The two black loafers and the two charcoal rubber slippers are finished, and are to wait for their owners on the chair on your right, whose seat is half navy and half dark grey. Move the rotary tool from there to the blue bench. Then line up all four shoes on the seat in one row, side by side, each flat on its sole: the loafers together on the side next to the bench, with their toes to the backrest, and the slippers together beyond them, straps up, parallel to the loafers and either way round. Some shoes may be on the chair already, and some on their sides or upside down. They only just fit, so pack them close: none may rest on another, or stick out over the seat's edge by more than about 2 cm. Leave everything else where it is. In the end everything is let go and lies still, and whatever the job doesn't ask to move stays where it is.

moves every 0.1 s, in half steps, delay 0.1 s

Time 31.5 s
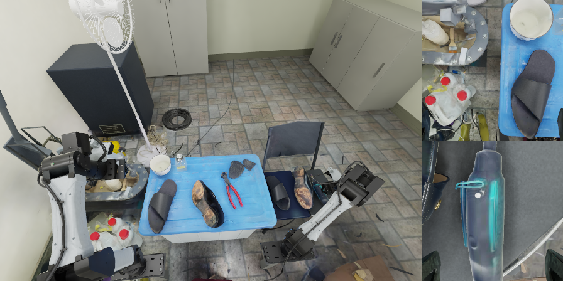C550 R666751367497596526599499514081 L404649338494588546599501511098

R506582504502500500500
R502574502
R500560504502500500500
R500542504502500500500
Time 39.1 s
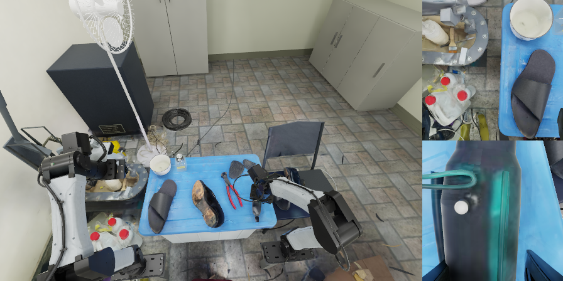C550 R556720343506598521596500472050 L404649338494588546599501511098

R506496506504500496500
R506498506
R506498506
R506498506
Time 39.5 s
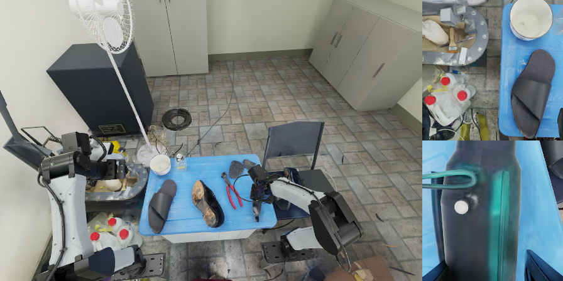C550 R556720343506597521596500472050 L404649338494588546599501511098

R504498506
R504498506
R504498506
R502498506
R502498506
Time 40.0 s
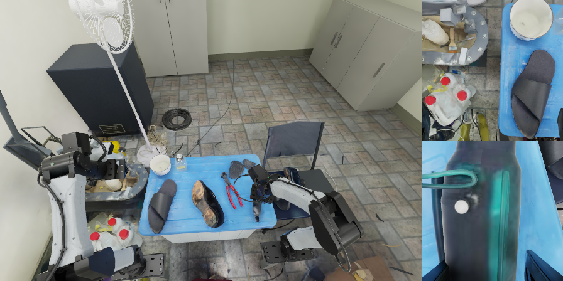C550 R556720343507597522596500472050 L404649338494588546599501511098

R502498504
hold
R494500500
R492500498
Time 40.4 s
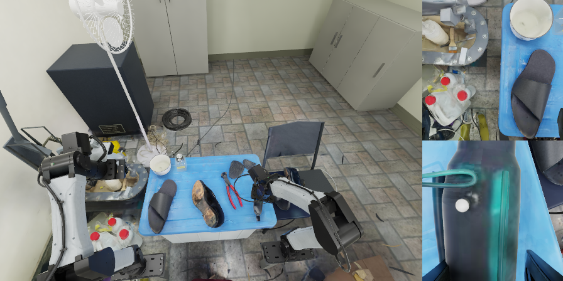C550 R557719344509597523596498472050 L404649338494588546599501511098

R492500498
R492500498500500504540
R492498498500500504540
R492500494498500506533
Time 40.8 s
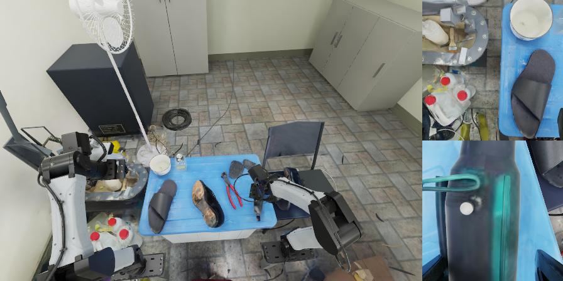C550 R557719345509596526596498472088 L404649338494588546599501511098

R493502490494500506511
R499498476488500501505
R506494462482500499500
R508474462482500497500
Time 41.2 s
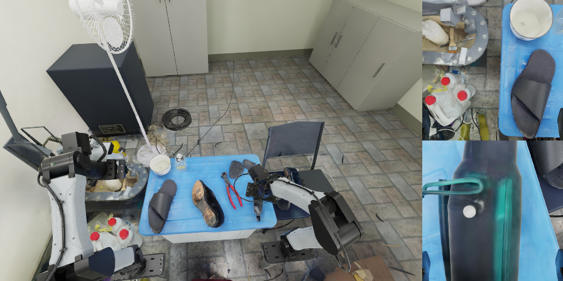C550 R558719344510597524596497472097 L404649338494588546599501511098

R508458466484500497500
R499434482492504502500
R494420492496508506500
R521424523509532515500
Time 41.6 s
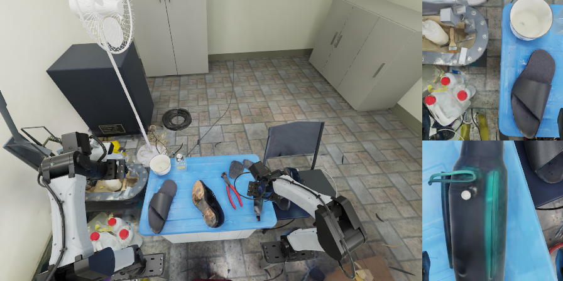C550 R558709344510597523596497471097 L404649338494588546599501511098

R549436549517556521500
R594464564521580523500
R616480571523590523500
R623498587533588522500
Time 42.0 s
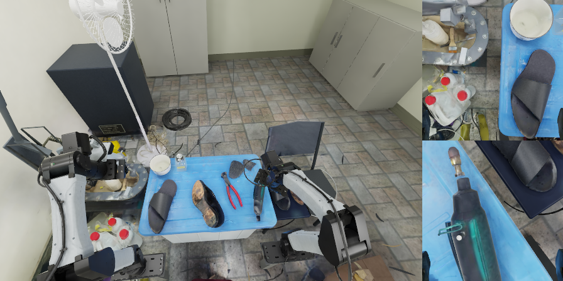C550 R572701353512595530579509440097 L404649338494588546599501511098

R624508605541582520500
R604548598539564516500
R587584585533550514500
R553624553521532511500
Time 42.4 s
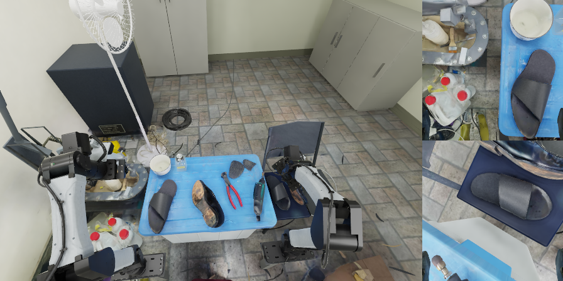C550 R591705364520590538552523418097 L404649338494588546599501511098

R530644534514520509500
R513644517508512508500
R508636508506510506500
R502616494500508508500
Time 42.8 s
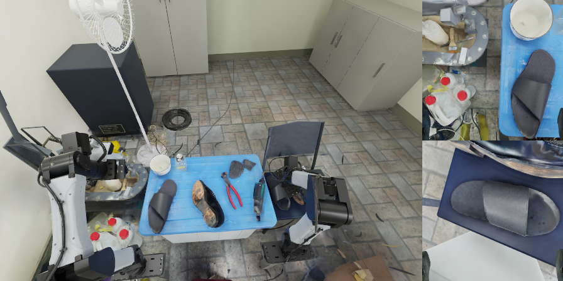C550 R596732364522592534541523412097 L404649338494588546599501511098

R499604478492506508500
R499564484496504506500
R497536490498504506500
R496516496
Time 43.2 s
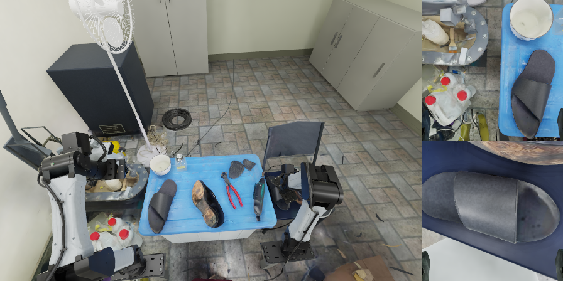C550 R597743362521593530540520410097 L404649338494588546599501511098

R494512496
R494514492498502506500
R495514490498502506500
R495514490
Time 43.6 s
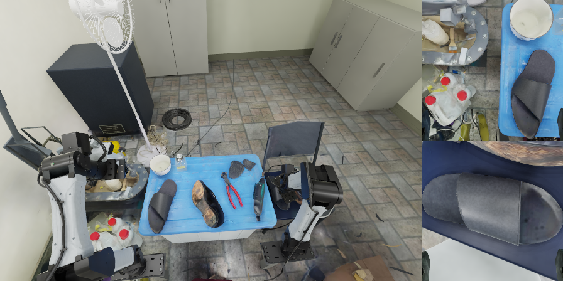C550 R597743363521593531539521410097 L404649338494588546599501511098

R495512490
R496508492
R498504494
hold
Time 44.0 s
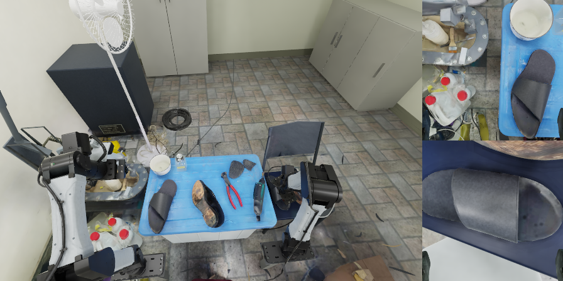C550 R596744362519593530538521410097 L404649338494588546599501511098

hold
hold
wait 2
R503502514506500498500
R504506526510500499500
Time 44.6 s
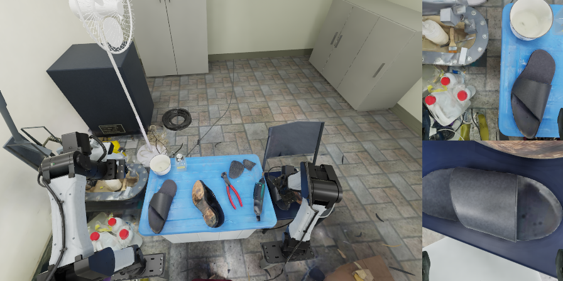C550 R596745362519593530538521410097 L404649338494588546599501511098

R510522539512500499500
R513536545512498499500
R515554549510500499500
R517562555510500499500
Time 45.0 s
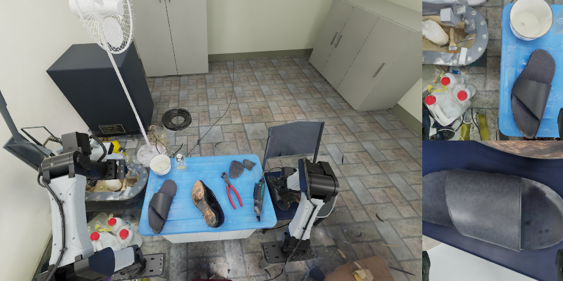C550 R597751363519593531537522410097 L404649338494588546599501511098

R509560547508500498500
R504554536504498498500
R498538526
R499530524502498498500
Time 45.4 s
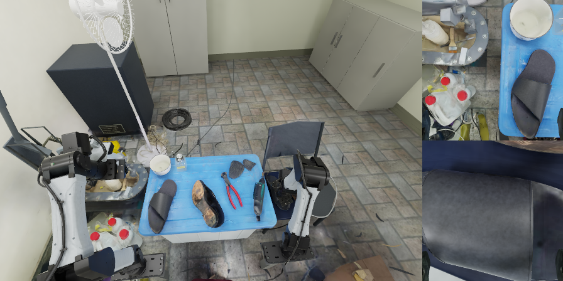C550 R598764366519594529536521409097 L404649338494588546599501511098

R499514520
R501504520
R501496516
R501496514
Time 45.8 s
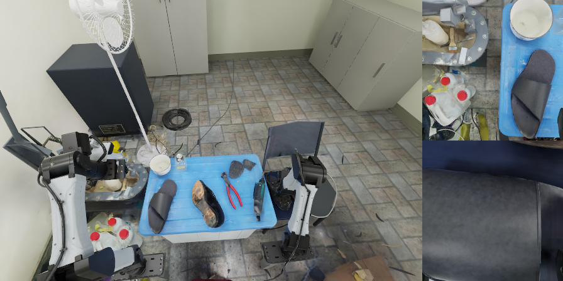C550 R599766367519594529536521409097 L404649338494588546599501511098

R499498514
R499498514
R499498510
R500500506
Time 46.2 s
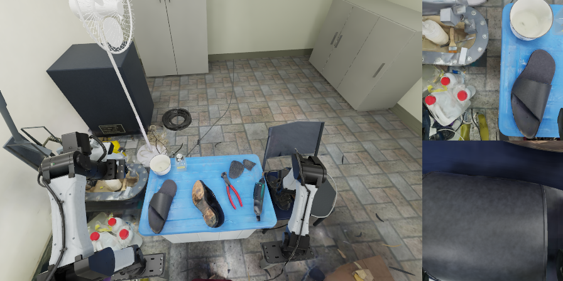C550 R599765369519593531536522410097 L404649338494588546599501511098

hold
hold
R500500498500500500494
R500498498500500500494
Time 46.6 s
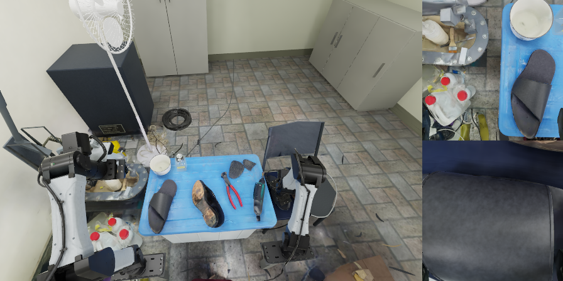C550 R598765369519593531537522410097 L404649338494588546599501511098

R502498498500500500488
R502498498500500500488
R500498498500500500488
R500498498500500500488
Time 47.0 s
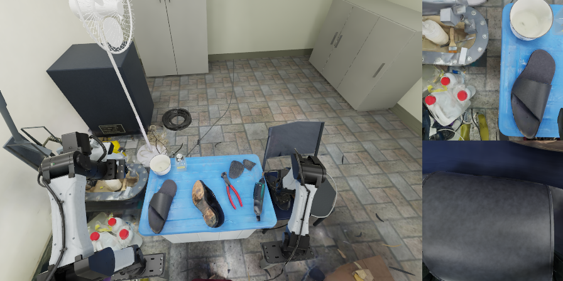C550 R599765369519593530537522410080 L404649338494588546599501511098

R500498498500500500488
R500498498500500500488
R500498498500500500494
R499494488496500502494
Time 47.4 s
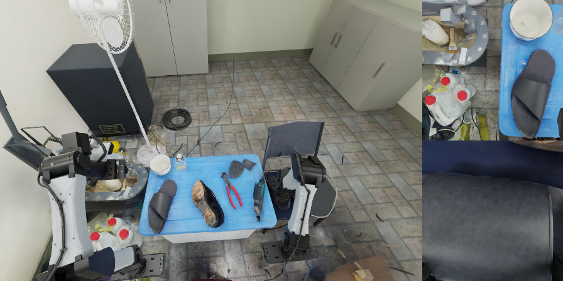C550 R599765369519593530537522410079 L404649338494588546599501511098

R497490478490500501494
R496472472486500503504
R494454468484500503500
R494428462482500503500
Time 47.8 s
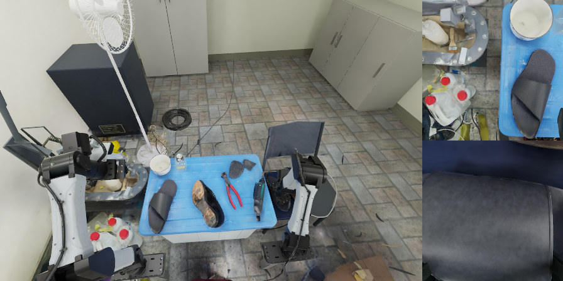C550 R598764367518594527537519409079 L404649338494588546599501511098

R494410462482500503500
R494380468484498503500
R494360472486498503500
R510344495494496502500
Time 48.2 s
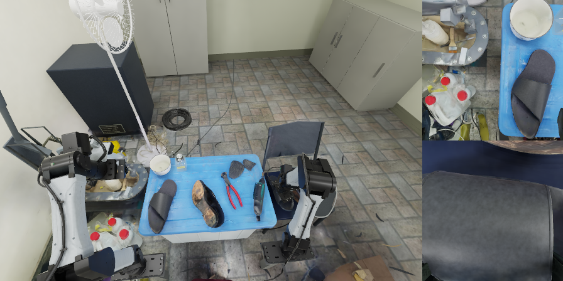C550 R597746362517596521536514408079 L404649338494588546599501511098

R525336519502494500500
R572360540508498500500
R612388543510504501500
R642434532504506500500
